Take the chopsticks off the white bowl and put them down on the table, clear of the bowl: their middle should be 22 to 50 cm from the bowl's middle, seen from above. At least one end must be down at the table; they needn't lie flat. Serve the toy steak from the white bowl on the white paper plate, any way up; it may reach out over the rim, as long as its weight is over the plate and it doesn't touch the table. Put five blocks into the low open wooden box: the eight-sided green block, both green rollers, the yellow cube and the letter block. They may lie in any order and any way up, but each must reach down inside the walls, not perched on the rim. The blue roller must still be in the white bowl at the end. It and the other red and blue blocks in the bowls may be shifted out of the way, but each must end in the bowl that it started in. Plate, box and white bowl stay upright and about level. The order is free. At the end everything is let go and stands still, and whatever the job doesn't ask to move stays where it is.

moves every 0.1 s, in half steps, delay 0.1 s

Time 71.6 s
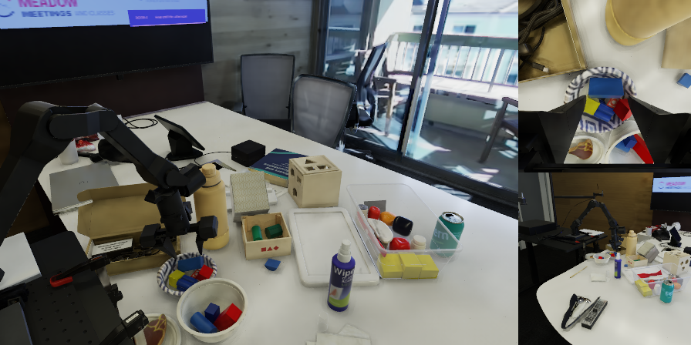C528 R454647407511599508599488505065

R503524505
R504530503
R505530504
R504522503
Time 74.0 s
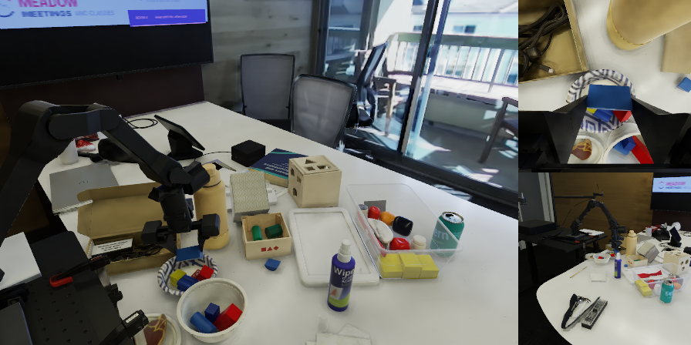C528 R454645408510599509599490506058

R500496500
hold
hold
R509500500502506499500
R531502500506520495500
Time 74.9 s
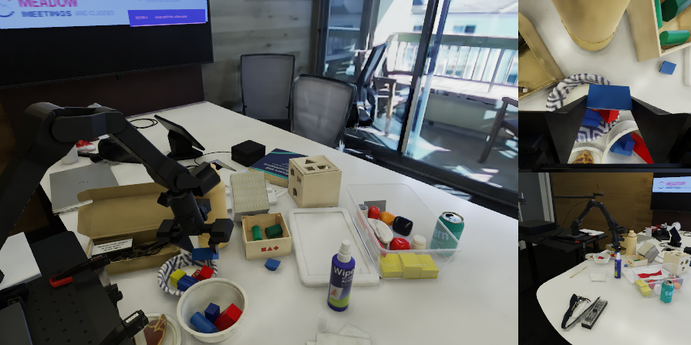C528 R470646407524596515593482468058

R602500475530570484500
R591498471527562486500
R571496472523550488500
R543496482516530492500
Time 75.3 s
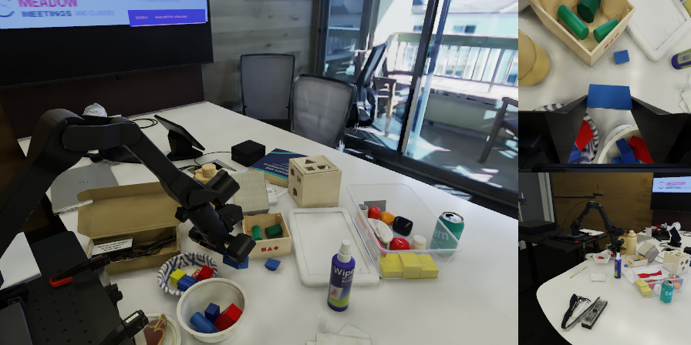C528 R488646401541589518568483428058

R515500494507512496500
hold
hold
hold
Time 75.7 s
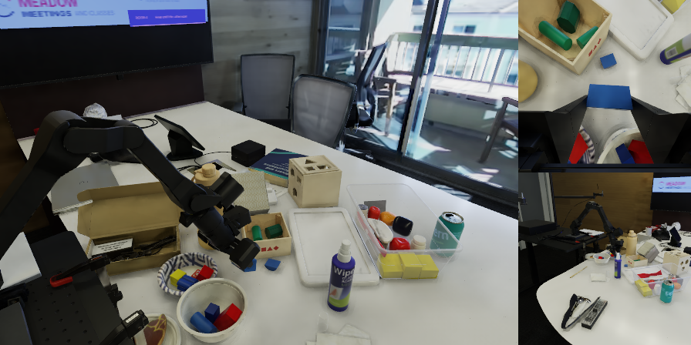C528 R490646401544588519564484425058

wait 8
R500510500
R497522499
R496532497
R496532497
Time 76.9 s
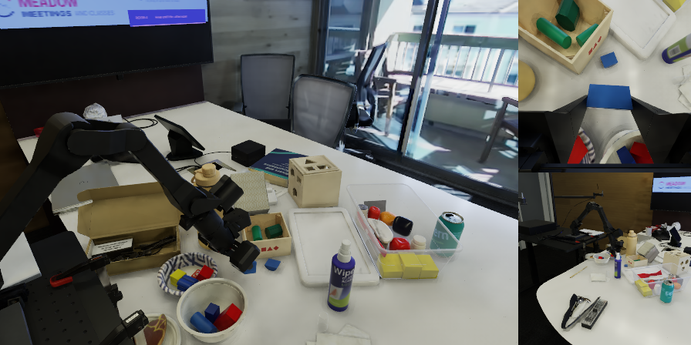C528 R490650401544588519564484425058

R496532497
R496532497
R496530497
R496522497
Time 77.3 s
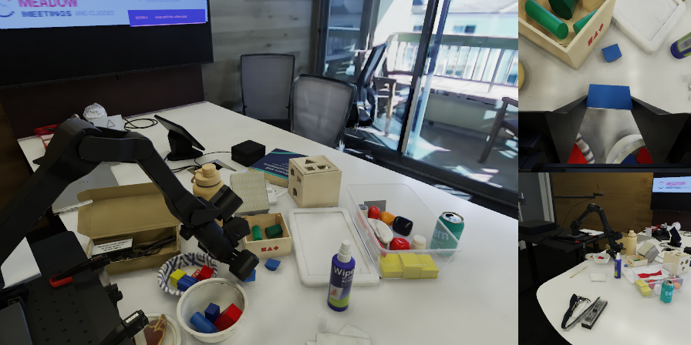C528 R490655400544588519564484425058

R498514496
R499508498499500503514
R500504500499500503514
R499504498500500500509
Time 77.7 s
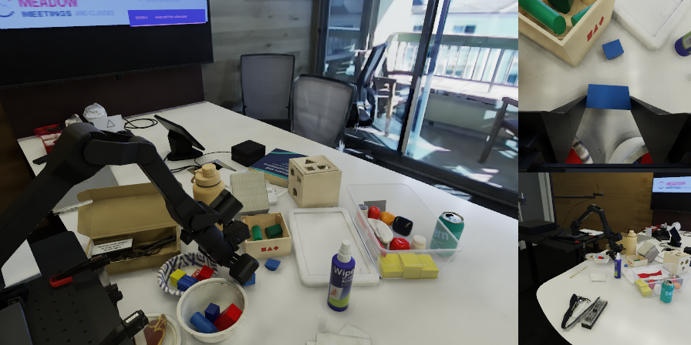C528 R490657400543588518564484425073

hold
hold
hold
hold
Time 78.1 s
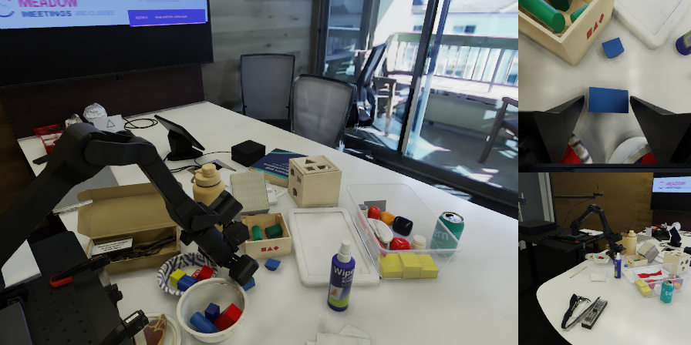C528 R489657400544588518564484424071

R498488501
R495480498
R496474497
R499472498
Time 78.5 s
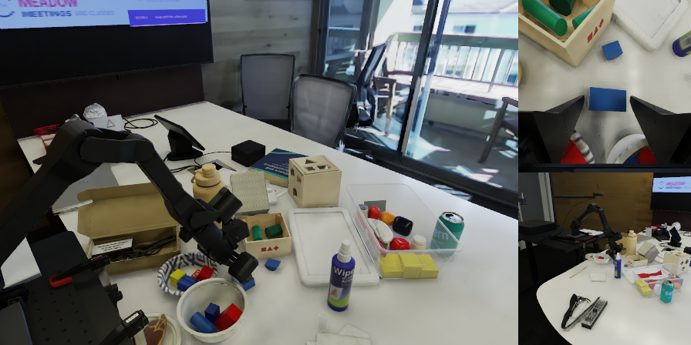C528 R489654400544588519564484425071

R500482500
R499482498
R502476499
R502480499
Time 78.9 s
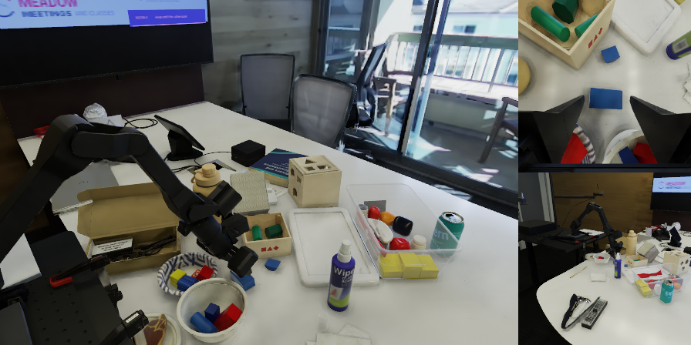C528 R489649400544588519564484425071

R503480501500500500495
R504476498498500501495
R504480500500500500490
R503490501500500500490
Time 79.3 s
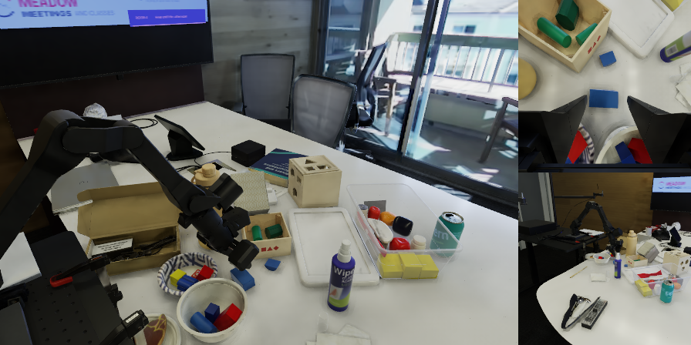C528 R490645400543588518564484424064

R500498500500500500495
R500500500500500500490
R500500500500500500490
R500500500500500500490
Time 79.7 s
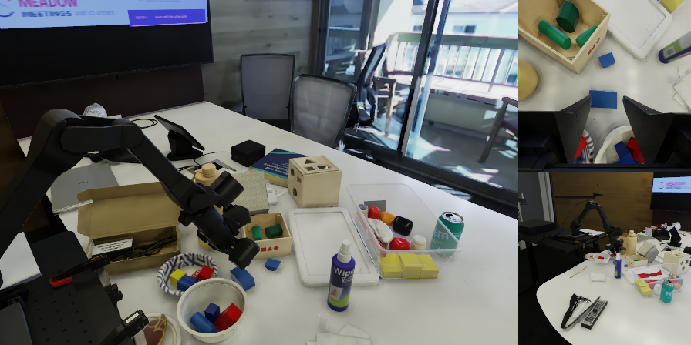C528 R490645400543588518564484424034

hold
R500500500500500500490
hold
hold
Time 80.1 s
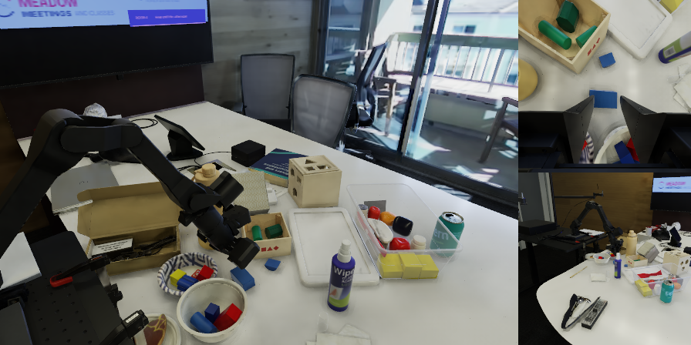C528 R490645400543588518564484424034

hold
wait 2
R498500501501502502500
R494502501502506504500
R488504502504510507500
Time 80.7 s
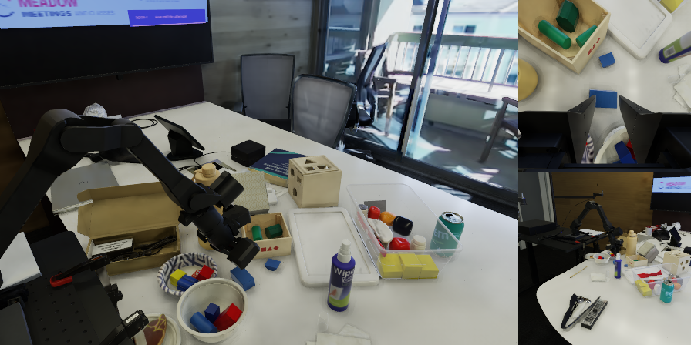C528 R490645400543589518563485424035

R481506503506516511500
R476506506506520515500
R470508507507526519500
R466508504507530521500
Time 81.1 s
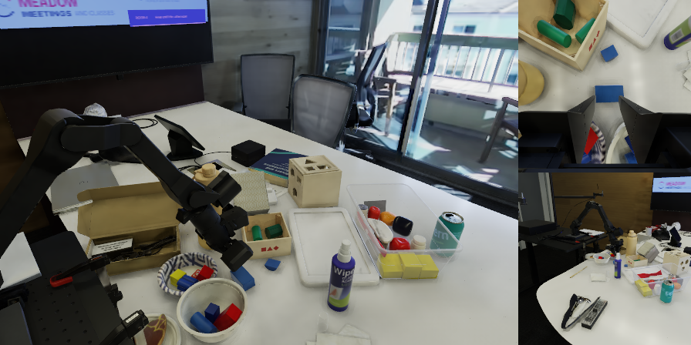C528 R484647401535592515551495414035

R461510502507534523500
R456510502506538524500
R454508503504542525500
R452506502502542526500
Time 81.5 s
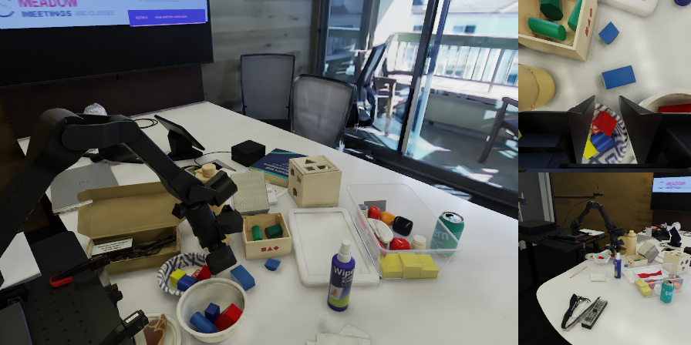C528 R476648401525596511530503405035

R451502501501544524500
R449504497499546523500
R449502497497548524500
R451498496495548521500
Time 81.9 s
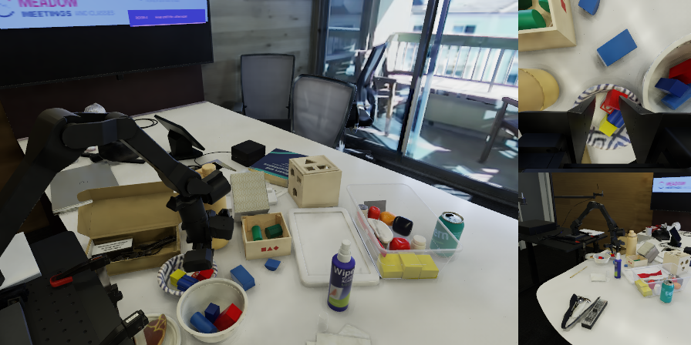C528 R466648401512599503498504400035

R453496495494546519500
R454496494491542518500
R459494494490540516500
R463494494491538514500
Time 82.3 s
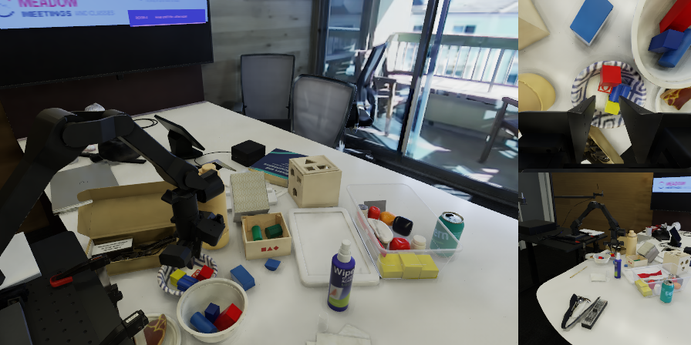C528 R457647399500600495468496405035

R468494494492534511500
R470494495491530509500
R476492497492524506500
R483494498493518504500
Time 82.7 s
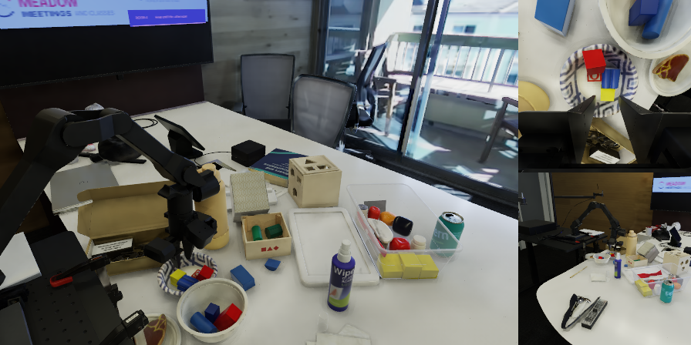C528 R451646398493599490449487415035

R492496497496510502500
hold
hold
hold
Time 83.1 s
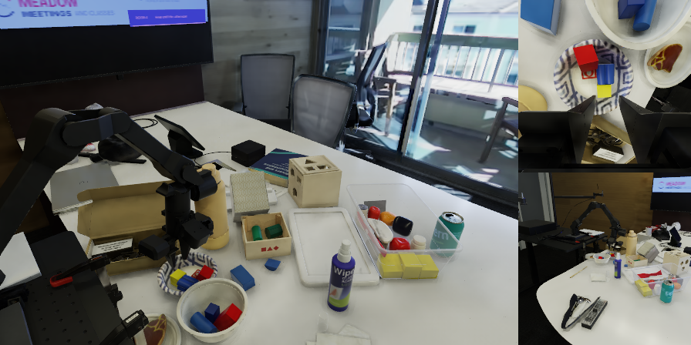C528 R450645398491599488446486417035

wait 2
R495506503510496493500
R490512507520490487500
R492522506515492490500
R497528504505498497500
R499530498
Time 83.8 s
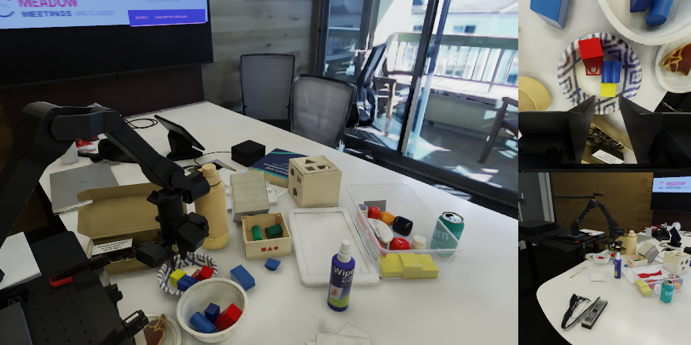C528 R449649399497600497449496414035

R498532496
R500530500
R500530500
R499532498
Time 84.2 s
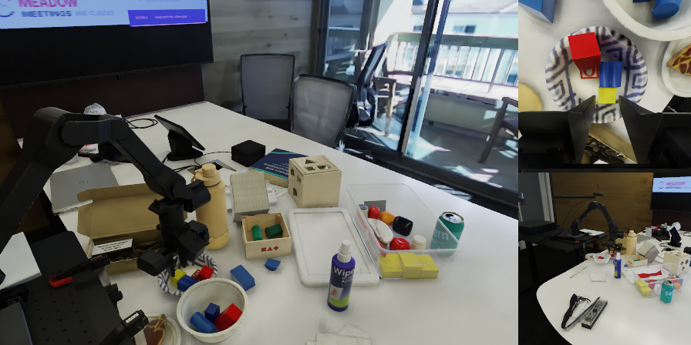C528 R449656399497600497449496414035

R499528498
R500520500
R500514500
R500510500500500500495
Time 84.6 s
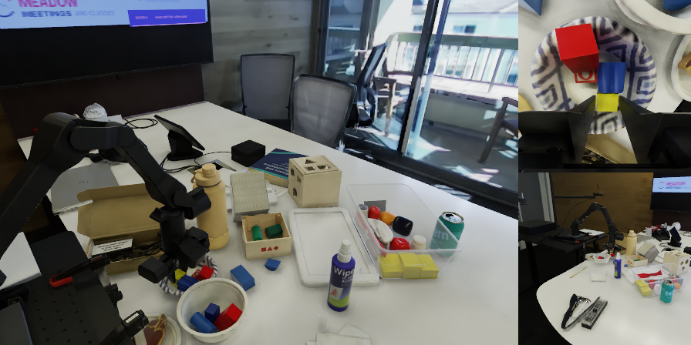C528 R448659398497600497449496414035

R501504502500500500495
R501502502500500500490
R500500500500500500490
R500500500500500500490
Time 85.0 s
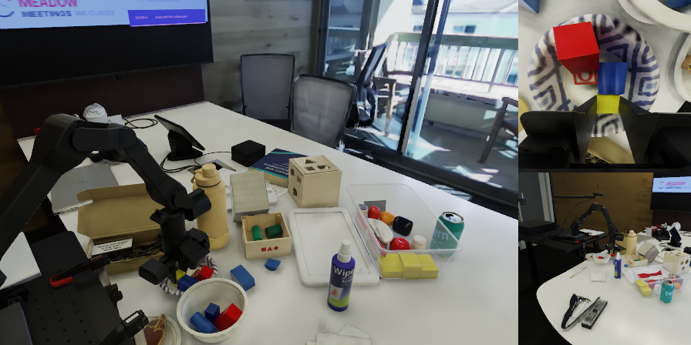C528 R449660399497600497449496414028

R500502500500500500490
R500502500500500500490
R500500500500500500495
R500500500500500500495
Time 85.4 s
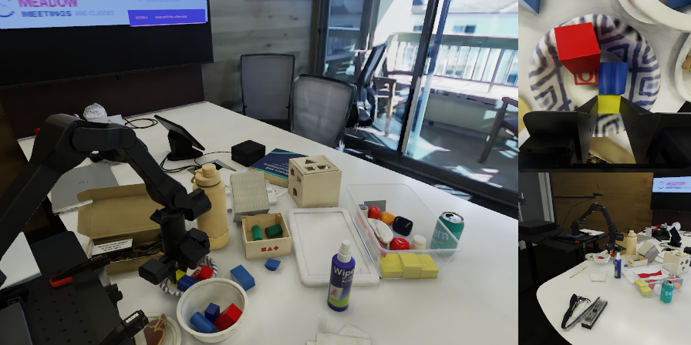C528 R449660399497600497449496414026

R500488500500500500495
R500476500500500500505
R500480500
R502480499
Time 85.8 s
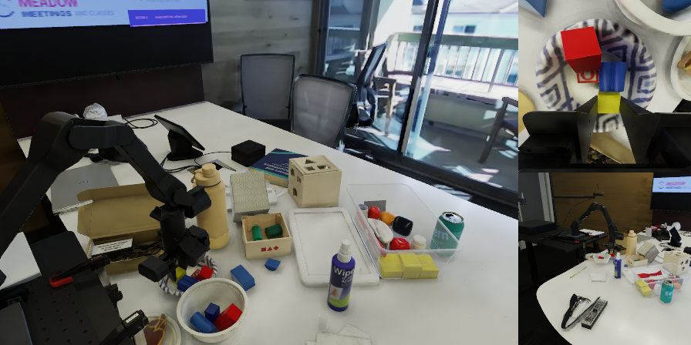C528 R448657398497600497449496414027

R503476496
R503476496
R505478493
R508476489
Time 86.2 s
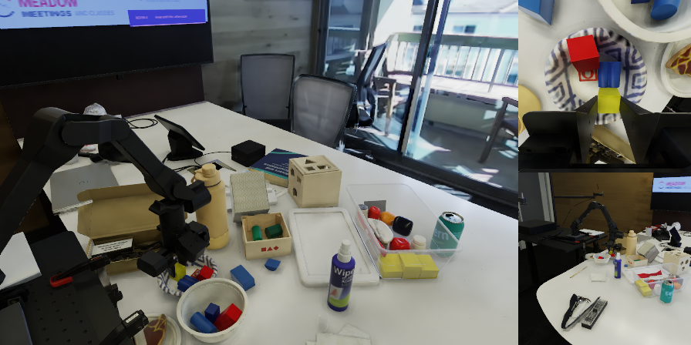C528 R449653398497600497449496414027

R511474490
R511476487
R512476485
R511476483
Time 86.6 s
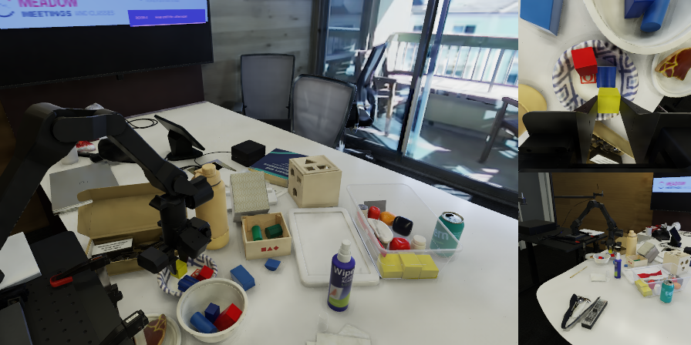C528 R451648395497600497449496414027

R510482488
R511484487
R512484485
R515480481
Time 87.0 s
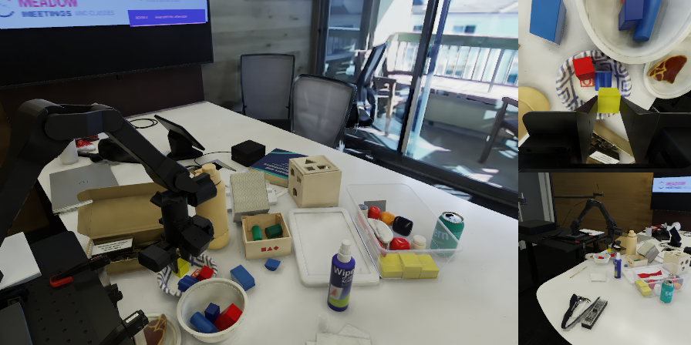C528 R454645393497600497448496414027

R514482479
R509488486
R504494495
hold
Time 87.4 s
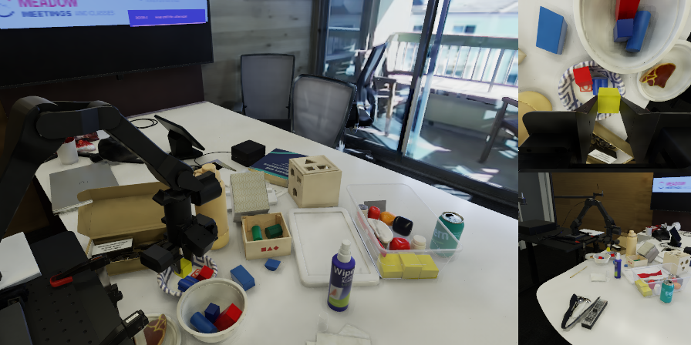C528 R455642390496600497449496414027

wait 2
R509498509504496498500
R530498527509488495500
R561496552515478490500
R589492571521468485500
